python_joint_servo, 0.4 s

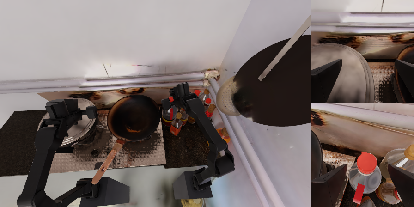R joints 15 91 93 -45 0 0, 428 -195 290, 71 19 -67, 26 -97 0, 67. L joints -1 68 81 -42 -1 0, 357 307 357, 87 0 -49, 0 -100 0, 86. Camera -60 -62 885, 62 -3 -79, -6 -100 -2
right.servo_j([0.264, 1.583, 1.621, -0.778, -0.001, 0.001])
right.gripper.move(0.067)
left.servo_j([-0.013, 1.189, 1.406, -0.729, -0.013, -0.004])
left.gripper.move(0.086)

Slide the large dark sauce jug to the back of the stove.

right.servo_j([0.264, 1.600, 1.615, -0.754, -0.001, -0.001])
right.gripper.move(0.068)
